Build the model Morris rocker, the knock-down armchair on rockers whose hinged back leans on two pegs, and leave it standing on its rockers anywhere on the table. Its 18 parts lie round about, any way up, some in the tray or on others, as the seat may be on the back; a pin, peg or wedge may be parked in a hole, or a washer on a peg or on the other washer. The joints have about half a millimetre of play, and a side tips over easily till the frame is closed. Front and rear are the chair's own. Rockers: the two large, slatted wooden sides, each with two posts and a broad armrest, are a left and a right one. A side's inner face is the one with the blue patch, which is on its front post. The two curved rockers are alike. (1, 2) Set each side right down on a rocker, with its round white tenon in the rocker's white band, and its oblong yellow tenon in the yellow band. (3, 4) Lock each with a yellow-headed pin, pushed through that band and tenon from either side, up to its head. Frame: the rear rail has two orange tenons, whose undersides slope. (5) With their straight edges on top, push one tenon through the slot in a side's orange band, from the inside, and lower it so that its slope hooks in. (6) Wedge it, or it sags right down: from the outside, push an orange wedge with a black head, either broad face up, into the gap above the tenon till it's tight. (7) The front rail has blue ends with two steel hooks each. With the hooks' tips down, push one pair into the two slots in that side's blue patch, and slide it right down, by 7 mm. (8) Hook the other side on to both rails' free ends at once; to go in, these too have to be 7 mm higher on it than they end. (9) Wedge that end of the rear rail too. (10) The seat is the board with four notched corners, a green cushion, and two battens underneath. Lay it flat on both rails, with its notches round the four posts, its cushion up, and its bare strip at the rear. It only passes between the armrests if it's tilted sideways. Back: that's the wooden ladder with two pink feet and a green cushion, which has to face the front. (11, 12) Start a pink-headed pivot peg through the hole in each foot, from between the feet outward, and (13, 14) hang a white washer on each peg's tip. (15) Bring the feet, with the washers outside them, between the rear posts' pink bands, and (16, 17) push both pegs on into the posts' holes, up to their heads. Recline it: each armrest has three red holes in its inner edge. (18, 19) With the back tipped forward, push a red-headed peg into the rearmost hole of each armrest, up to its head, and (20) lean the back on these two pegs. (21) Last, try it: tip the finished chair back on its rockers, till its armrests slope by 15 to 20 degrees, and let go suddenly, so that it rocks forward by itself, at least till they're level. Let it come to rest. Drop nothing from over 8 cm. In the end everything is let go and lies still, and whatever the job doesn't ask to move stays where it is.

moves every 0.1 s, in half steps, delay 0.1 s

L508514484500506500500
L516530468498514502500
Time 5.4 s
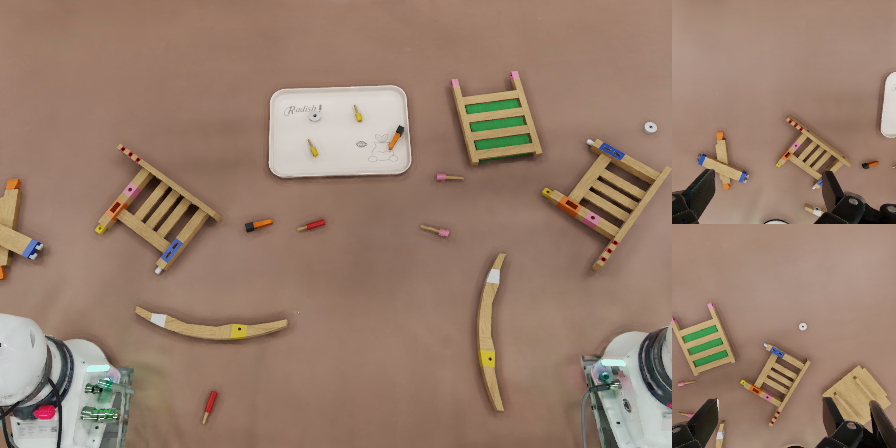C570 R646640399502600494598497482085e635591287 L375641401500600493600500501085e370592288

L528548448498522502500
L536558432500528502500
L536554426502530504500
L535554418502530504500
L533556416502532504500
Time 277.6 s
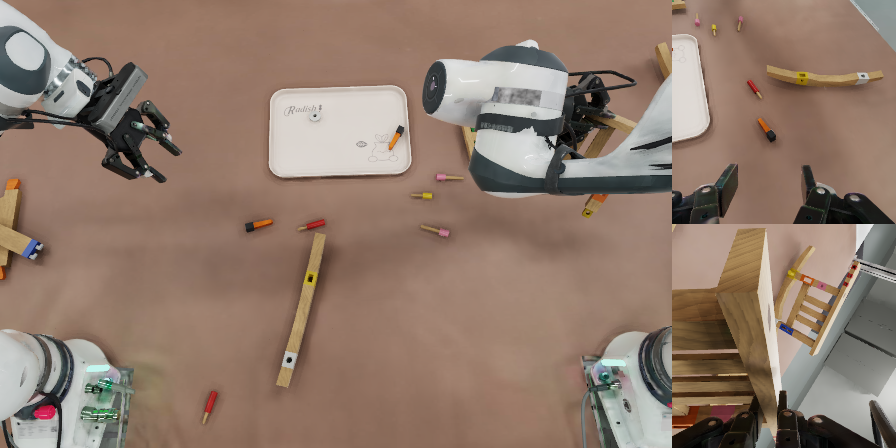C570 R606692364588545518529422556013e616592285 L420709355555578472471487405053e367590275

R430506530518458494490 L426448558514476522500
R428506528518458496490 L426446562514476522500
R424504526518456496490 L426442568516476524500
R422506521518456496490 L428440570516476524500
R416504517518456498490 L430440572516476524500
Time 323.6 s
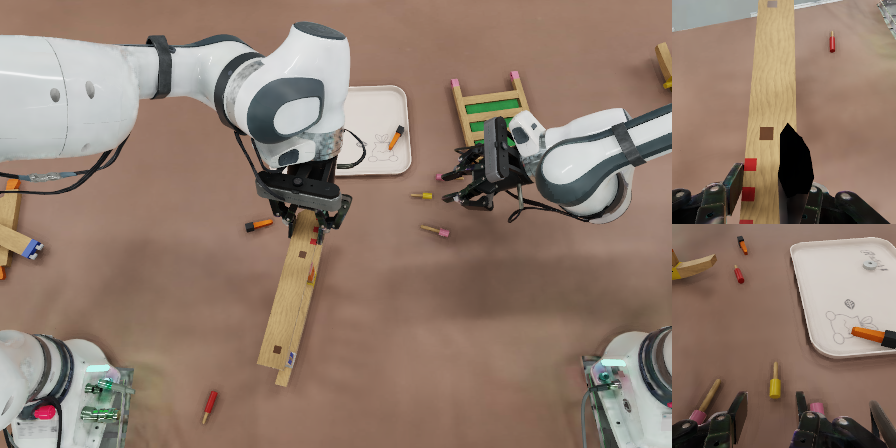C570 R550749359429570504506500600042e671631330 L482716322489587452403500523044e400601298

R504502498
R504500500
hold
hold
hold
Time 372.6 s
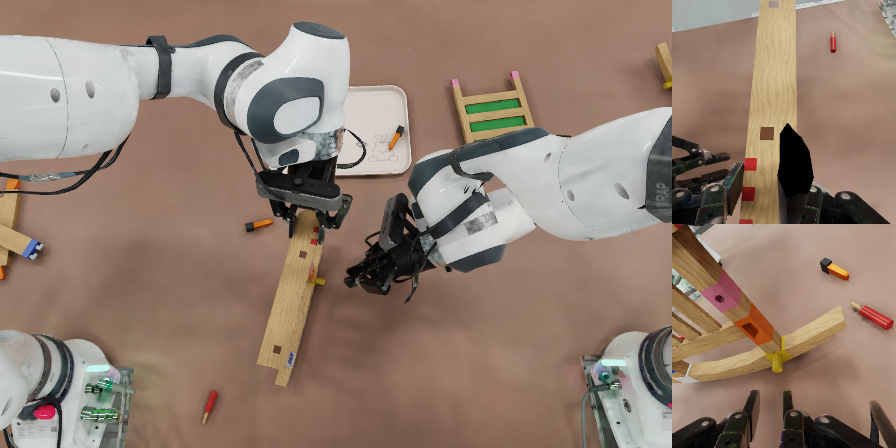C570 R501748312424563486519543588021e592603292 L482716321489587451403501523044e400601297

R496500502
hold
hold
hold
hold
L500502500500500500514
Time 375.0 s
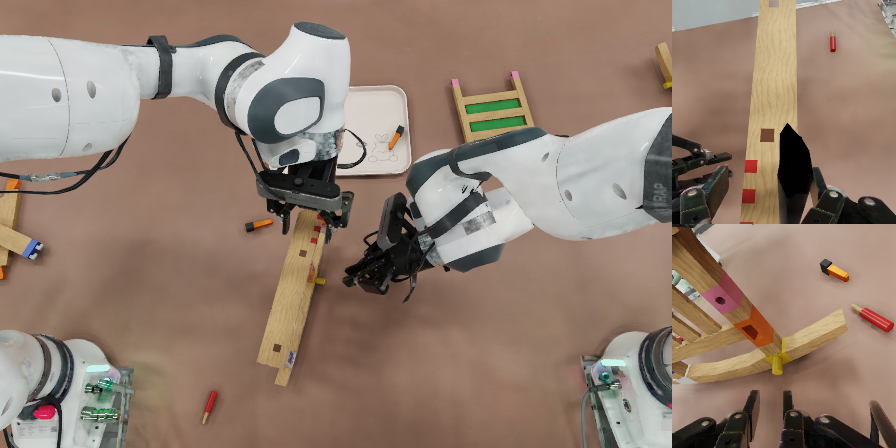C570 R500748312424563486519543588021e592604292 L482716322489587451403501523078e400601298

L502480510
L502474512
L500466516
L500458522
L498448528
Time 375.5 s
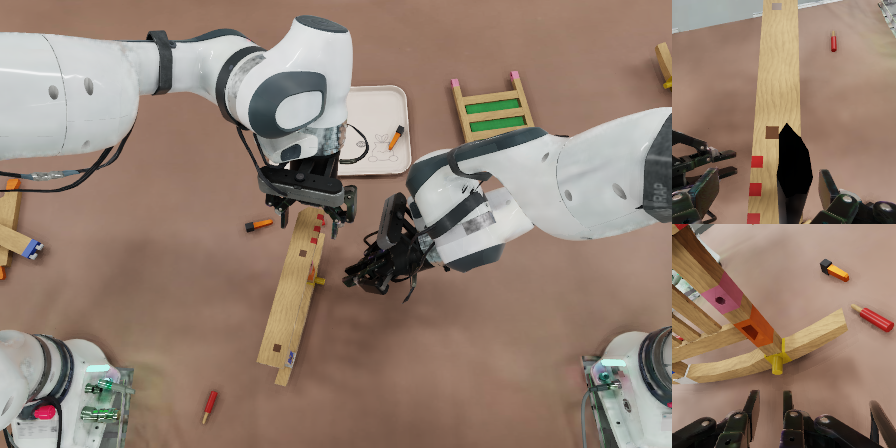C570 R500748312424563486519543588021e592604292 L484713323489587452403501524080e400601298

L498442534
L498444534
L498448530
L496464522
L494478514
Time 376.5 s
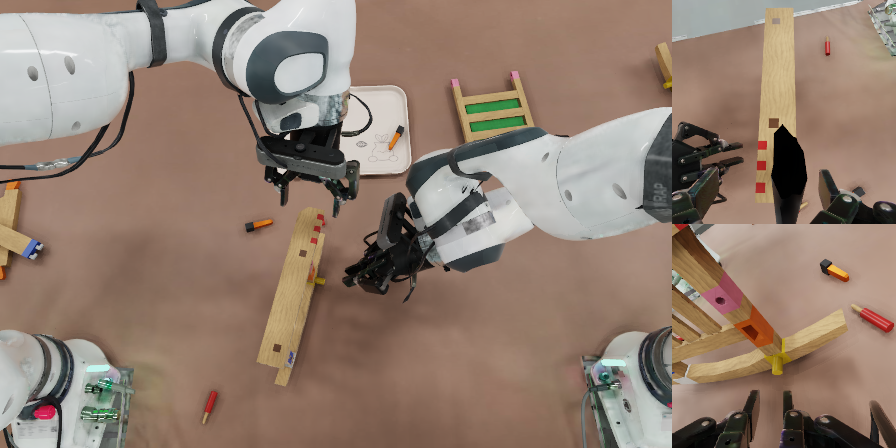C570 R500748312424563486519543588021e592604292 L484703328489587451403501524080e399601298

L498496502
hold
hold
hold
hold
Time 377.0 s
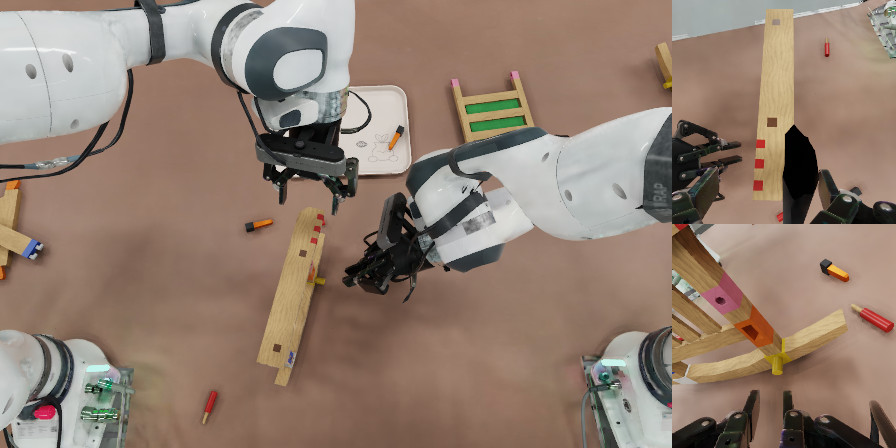C570 R500748312424563486519543588021e592604292 L484703329489587451403500523080e399601299

L492504512500492504500
L482506524500484506500
L468512542498472512500
L456516558498462514500
L448522564496456518500
L444526566494452518500
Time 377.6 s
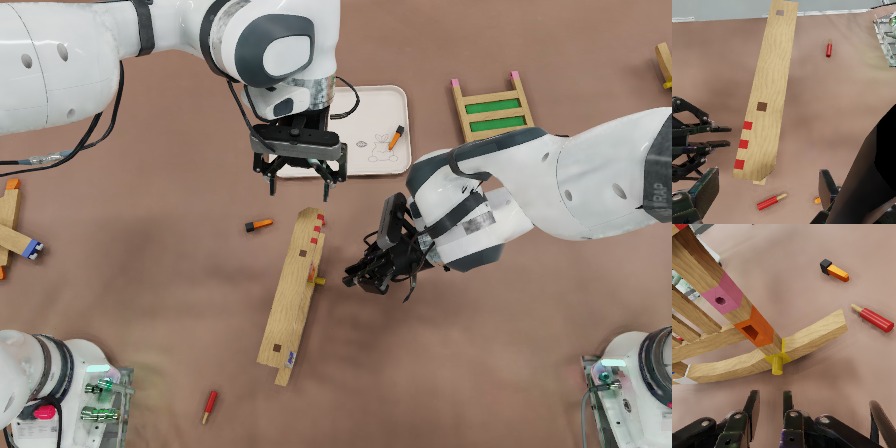C570 R500748312424563486519543588021e592604292 L478704337491586450400493506080e398601301

L444530562494450518500
L446530558492450518500
L446528552492448518500
L446528548490448518500
L446526546490446516500
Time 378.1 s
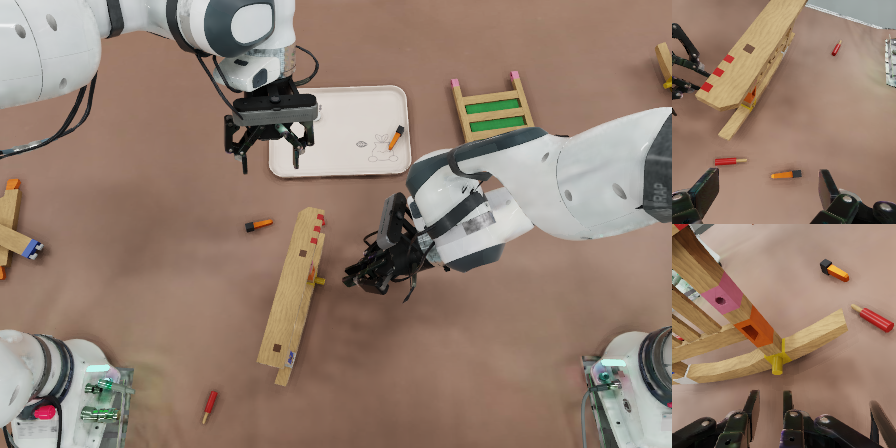C570 R500748312424563486519543588021e592604292 L464709351494585447406478475080e395603305

L446526544490446516500
L446526542490446516488
L444526538490446516488
L444526534488446516488
L442526532488446516500
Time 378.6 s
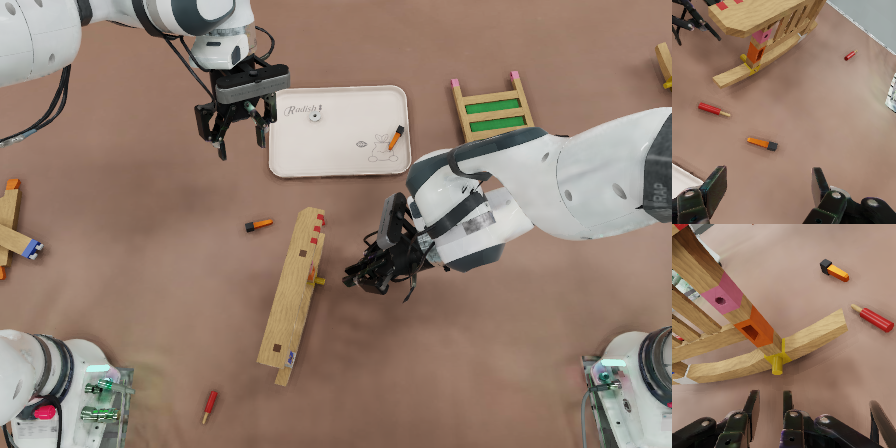C570 R500748312424563486519543588021e592604292 L450713362500583444423464448068e392604310

L440526532488446516500
L438528530488446516500
L438528528488446514500
L438528526488446514500
L436528524488446514500
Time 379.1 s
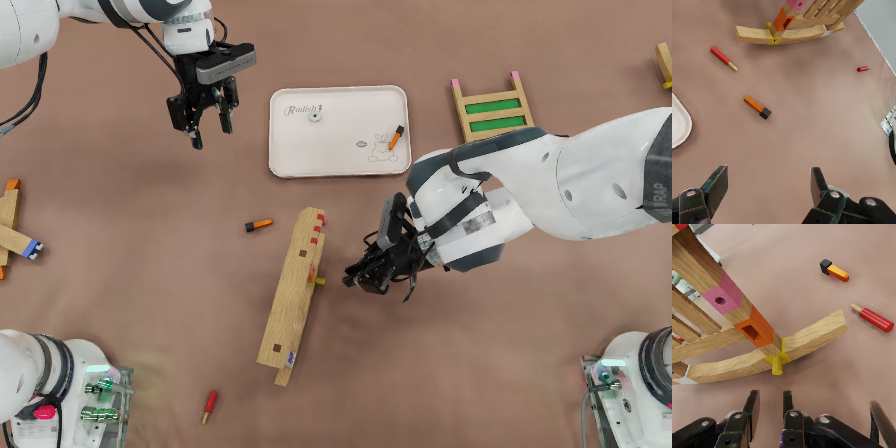C570 R500748312424563486519543588021e592604292 L435717370507580441449452429068e389606314

L436526522488446516500
L434526518488446516500
L434526518486446516500
L434526514486446516500
L434526514486446514500
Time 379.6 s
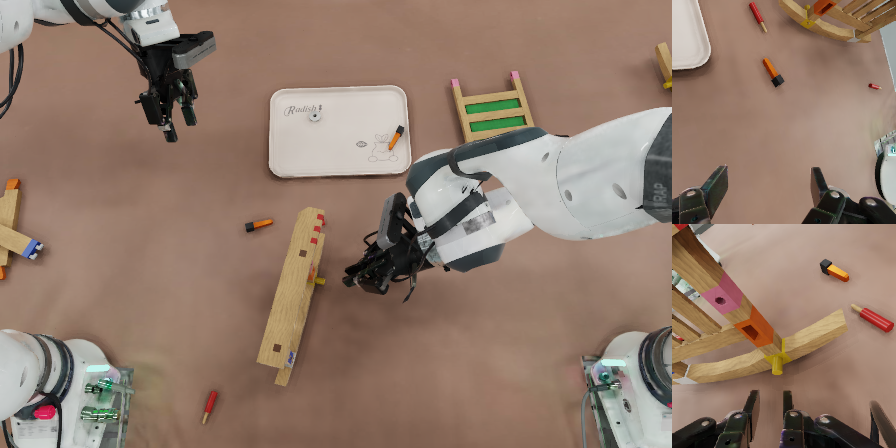C570 R500748312424563486519543588021e592604292 L419722376514578439481442421068e385608317

L434524512486446514500
L432520510486446514500
L432514508486446516500
L432510506486448516500
L432508504486448516500
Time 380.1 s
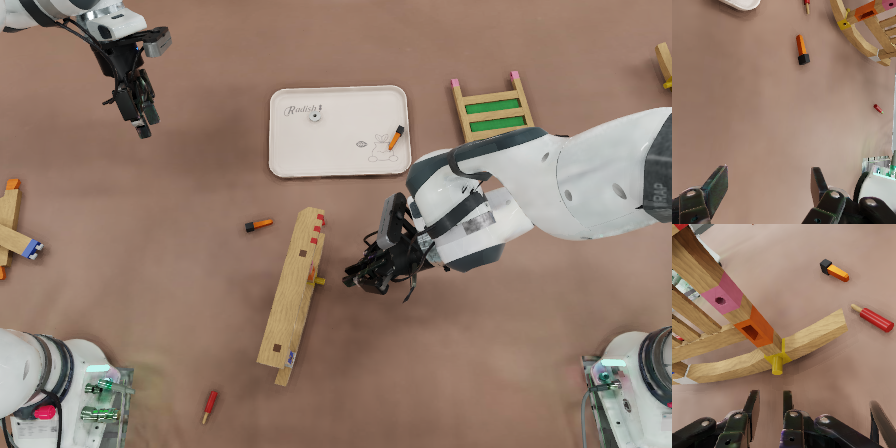C570 R500748312424563486519543588021e592604292 L402724380522576439515436425068e380609320

L434506502486446514500e464498504
L432506500486446514500e462498504
L432506498486446514500
L430504496484446514500
L432504494484446514500
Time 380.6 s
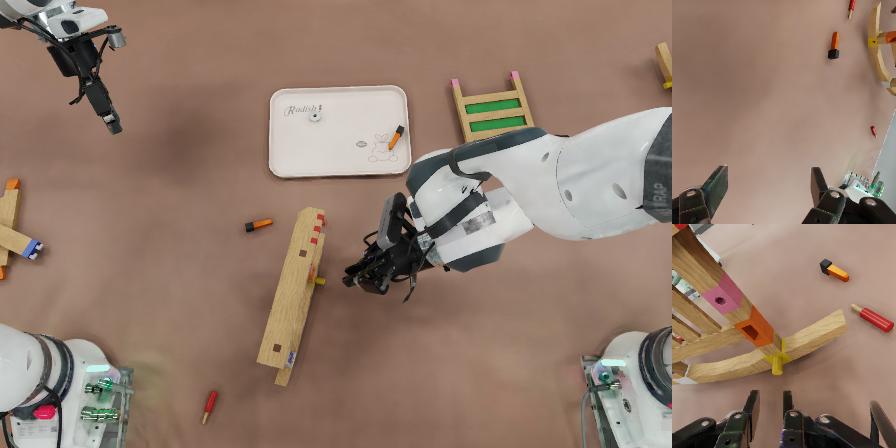C570 R500748312424563486519543588021e592604292 L385725381530575441546434440068e374609321

L434504492484446514500
L434506492484448514500
L434506488484448514500
L434508488484446514500
L434508484484446514500
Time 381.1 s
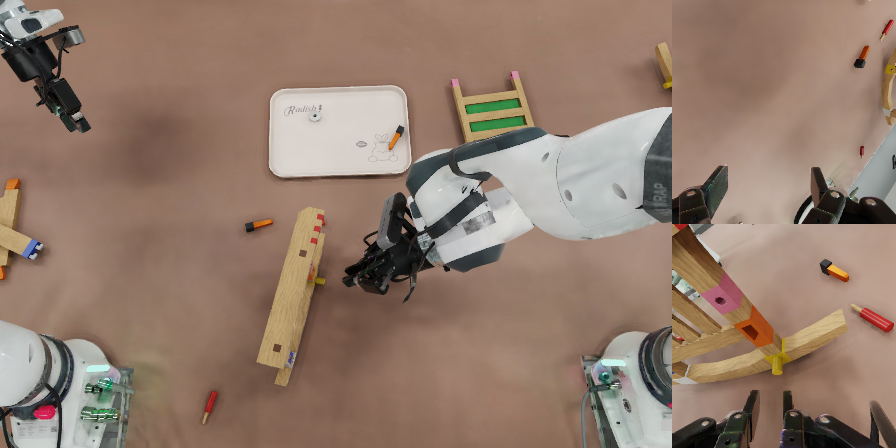C570 R500748312424563486519543588021e592604292 L369724379537573443570438466068e369609322

L434508482484446514500
L434508480484446514500
L434508480484446512500
L436510476482448512500
L436514476482448512500
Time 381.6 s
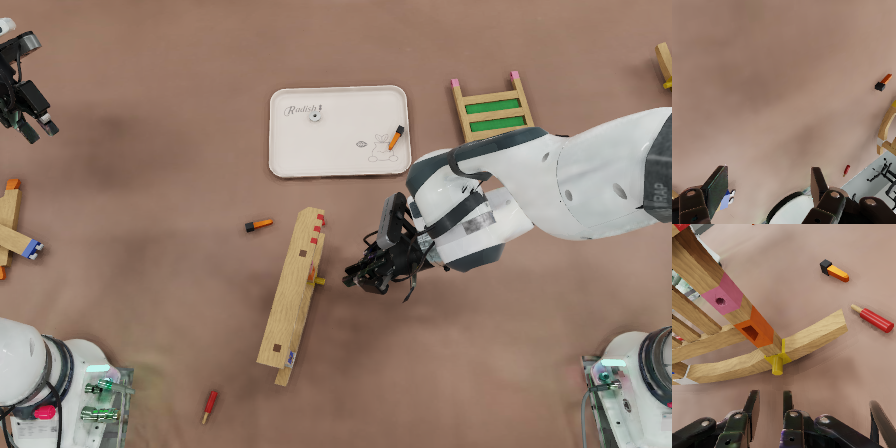C570 R500748313424563486519543588021e592604292 L352724375544572447584446497068e364610322

L436518474482448512500
L438520474482446512500
L438522470482446512500
L438524468482446512500
L438526466482446512500
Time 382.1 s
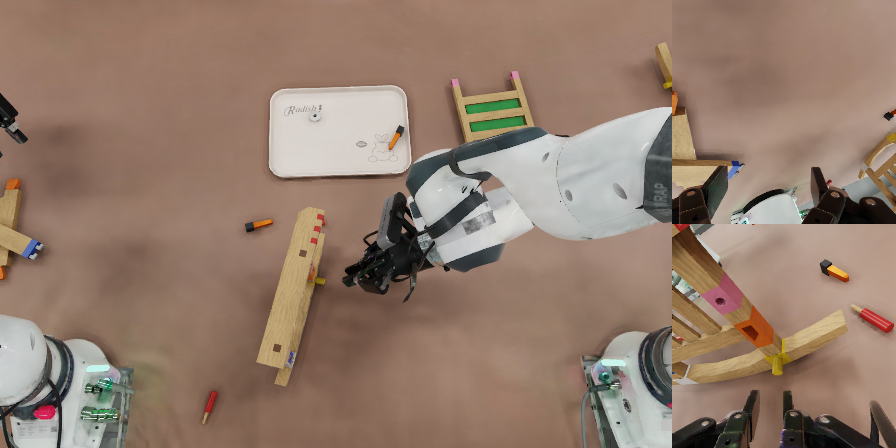C570 R500748313424563486519543588021e592604292 L336727369551571452586459530068e359611323

L440526464482448512500
L440530462482448512500
L442532462482448512500e466508500
L442536460480446512500e466512502
L442540458480446512500
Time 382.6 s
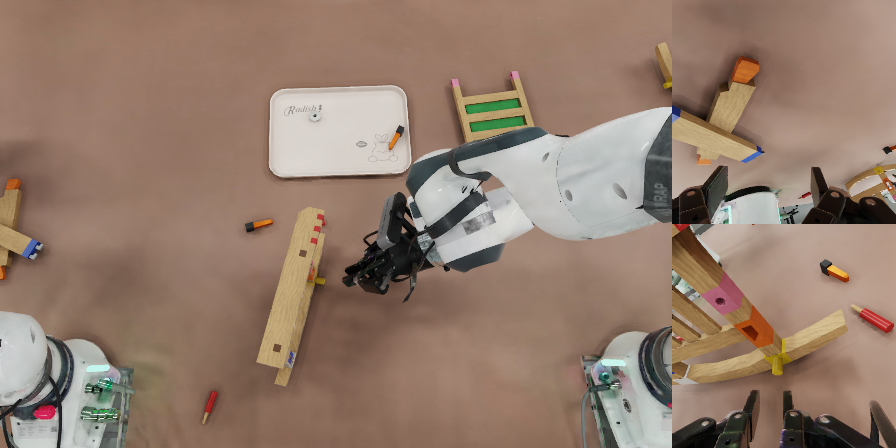C570 R500748313424563486519543588021e592604292 L322730361557570457576475560068e354613324

L442546458482446512500
L444552458482448514500
L462546472490462510500
L470550478492466508500
L476552484494470508500
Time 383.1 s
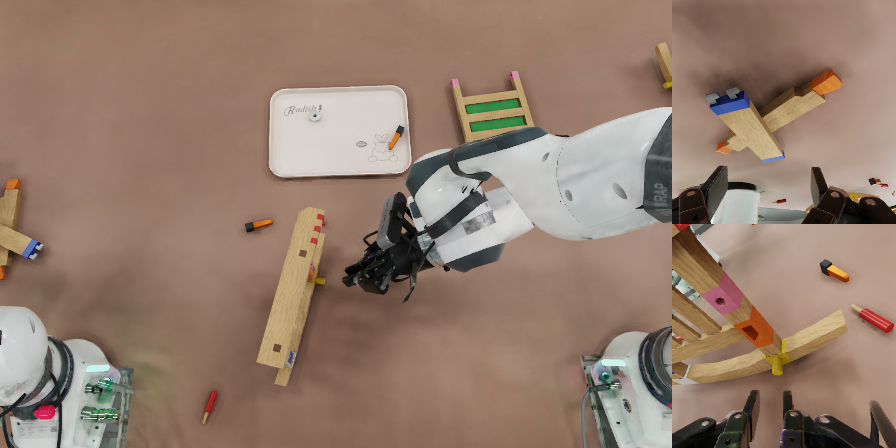C570 R500748313424563486519543588021e592604292 L311736352562569463559490580068e348617325

L478552484494472508500
L478550486496474508500
L486540492498480506500
L488534496500482506500
L490532498502484504500
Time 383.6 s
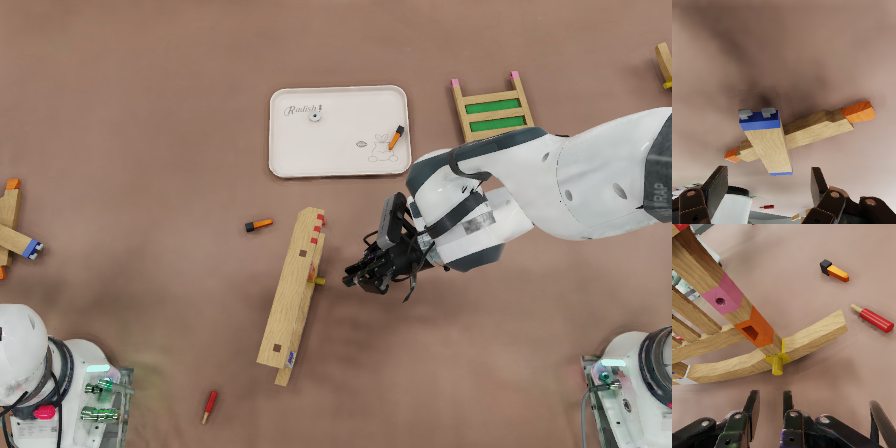C570 R500748313424563486519543588021e592604292 L307742348563569465550498586068e345620327

L490530500504486504500
L490530500504486504500
L490530500504486504500
L490530500502486504500
L490530500502486504500
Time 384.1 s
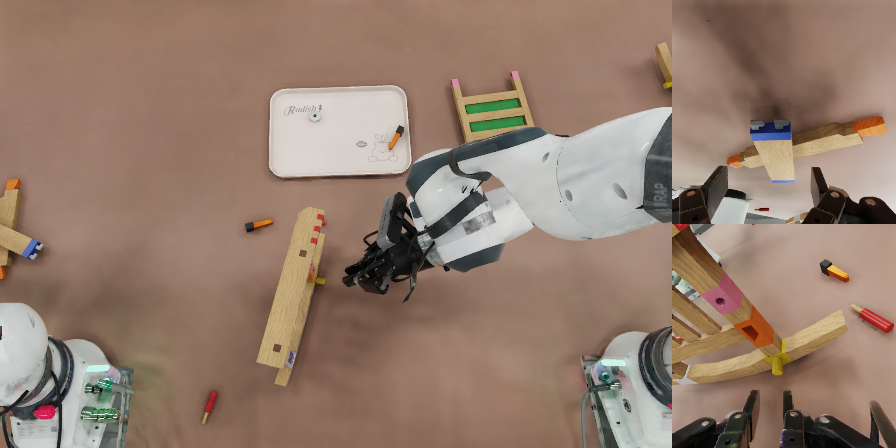C570 R500748313424563486519543588021e592604292 L305745346564569466547500588068e344622328

L492526504504488504500
L494522506506490504500
L496518510506492504500
L498514510506492504500
L498514510506492504500
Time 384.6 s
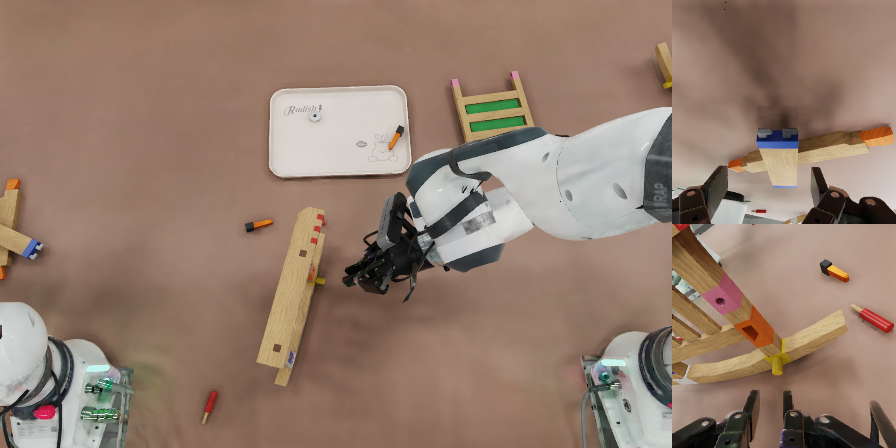C570 R500748313424563486519543588021e592604292 L305746345564569467545501589068e343623329

L498514510506494504500
L500512506506494502500
L502508500
L504506496
L504502496
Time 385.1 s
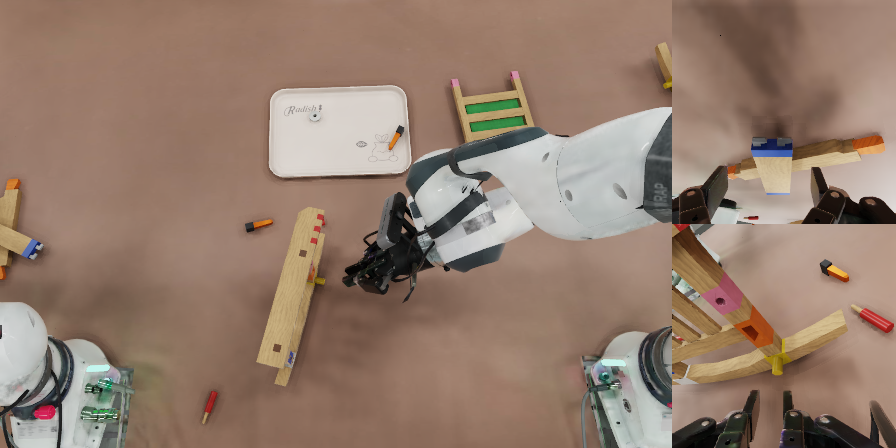C570 R500748313424563486519543588021e592604292 L304748347564571471541500591068e343623329

hold
hold
hold
hold
hold
hold
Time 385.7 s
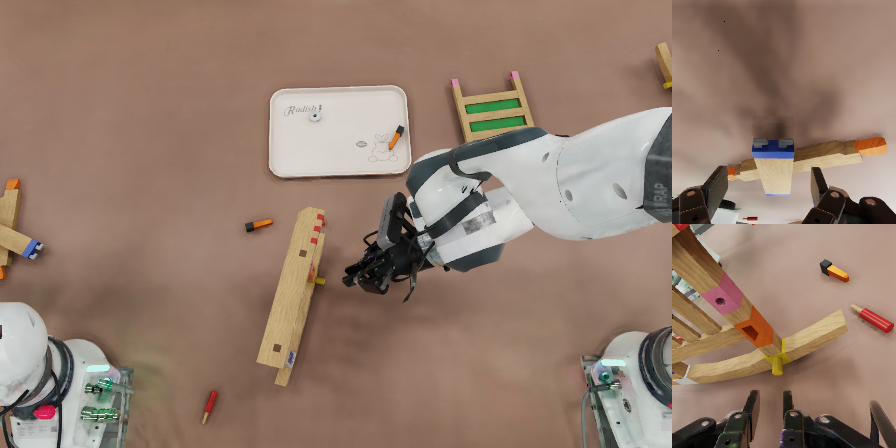C570 R500748313424563486519543588021e592604292 L304748347564571471541500591068e343623329

hold
hold
hold
L506504496
L512508494
L522518492498500500500
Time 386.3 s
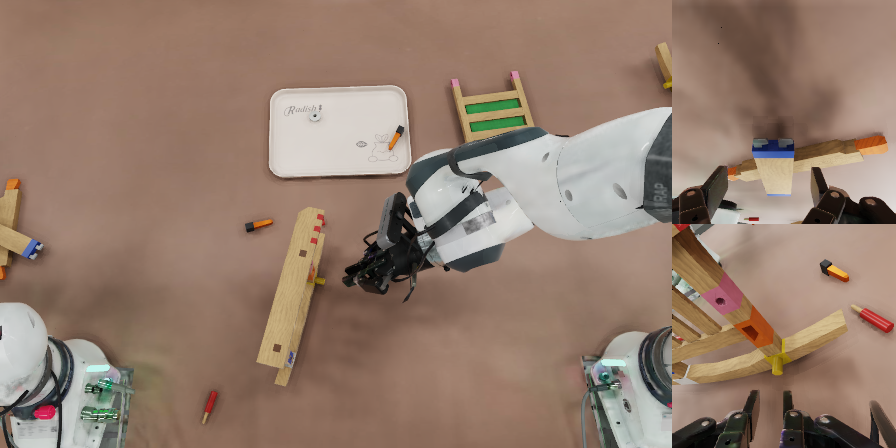C570 R500748313424563486519543588021e592604292 L305749346564571471542499591068e344623329

L528524490
L524520492
L522520494
L520518494
L518518496
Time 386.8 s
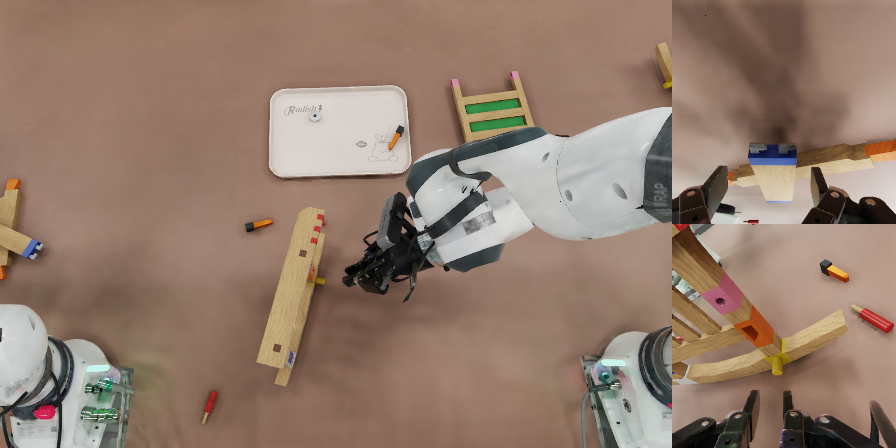C570 R500748313424563486519543588021e592604292 L309752344564571470542500591068e345623329

L516516496
L516516498
L514516498
L514516500
L512514502
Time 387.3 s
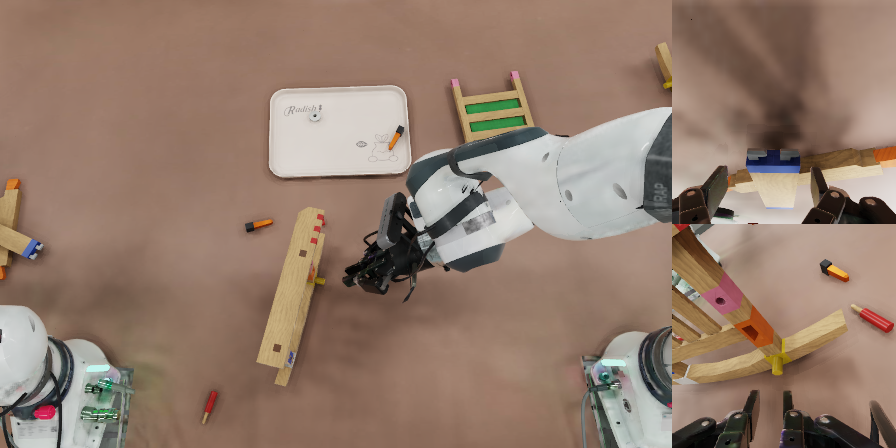C570 R500748312424563486519543588021e592604292 L311755343564571470542500591068e346623330

L510512502
L508510504
L506508504
L504506504
L504506504
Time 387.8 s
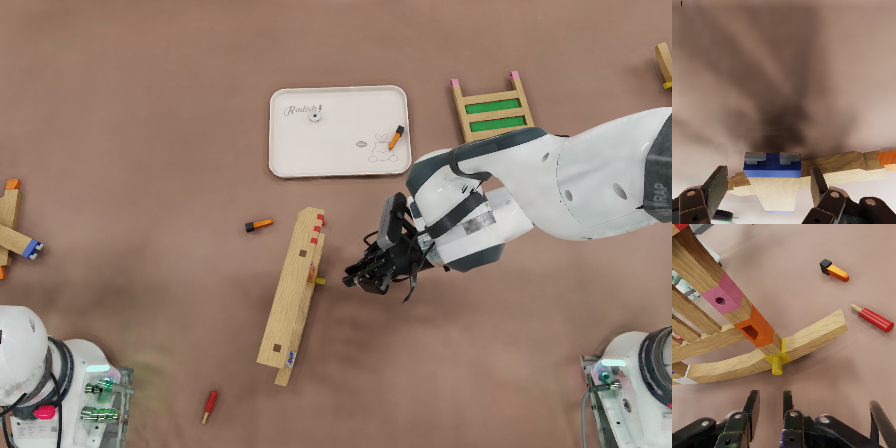C570 R500748312424563486519543588021e592604292 L312755342564571470542500591068e346623330

L504504504
L502504504
hold
hold
hold
